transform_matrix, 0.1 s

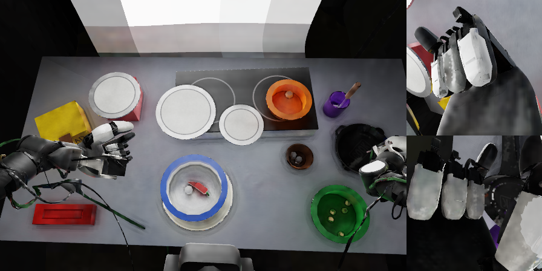R 360 -503 24, -2 0 -100, -76 64 1, 32, tips 44 101 67, 46 42 73, 26 75 5, 39 74 -10, 51 73 -28. L 440 212 144, 81 -56 -16, -13 9 -99, 25, tips 19 -97 76, 19 -46 77, 18 -73 13, 35 -73 3, 51 -72 -7. Camera 150 -8 870, 36 4 -93, 2 -100 -4
right matrix: -0.644 -0.764 -0.018 0.360 -0.765 0.645 -0.004 -0.503 0.015 0.012 -1.000 0.024; gripper: 0.032; thumb: 0.044 0.101 0.067; index: 0.046 0.042 0.073; middle: 0.026 0.075 0.005; ring: 0.039 0.074 -0.010; little: 0.051 0.073 -0.028
left matrix: -0.570 -0.130 0.811 0.440 -0.822 0.086 -0.563 0.212 0.004 -0.988 -0.156 0.144; gripper: 0.025; thumb: 0.019 -0.097 0.076; index: 0.019 -0.046 0.077; middle: 0.018 -0.073 0.013; ring: 0.035 -0.073 0.003; little: 0.051 -0.072 -0.007

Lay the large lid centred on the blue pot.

right matrix: -0.646 -0.763 -0.015 0.362 -0.763 0.646 -0.003 -0.503 0.012 0.009 -1.000 0.051; gripper: 0.038
left matrix: -0.569 -0.130 0.812 0.440 -0.822 0.086 -0.563 0.212 0.004 -0.988 -0.156 0.144; gripper: 0.028; thumb: 0.019 -0.096 0.076
